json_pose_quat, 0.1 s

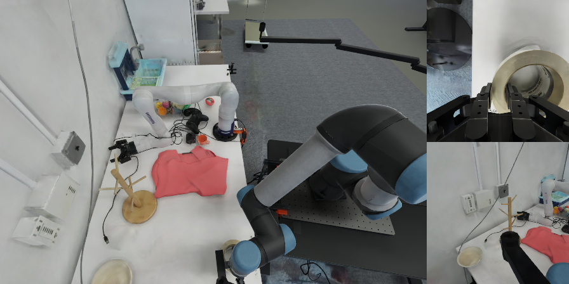R 446 320 87, 0 0 -100, 9 -100 0, 20. Camera 538 414 1010, -2 -61 -80, -100 3 0
{"arm": {"position": [0.446, 0.320, 0.087], "rotation": [0.001, -0.999, -0.043, 0.000], "gripper": 0.020}}

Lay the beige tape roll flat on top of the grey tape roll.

{"arm": {"position": [0.446, 0.319, 0.076], "rotation": [0.001, -0.999, -0.043, 0.002], "gripper": 0.000}}
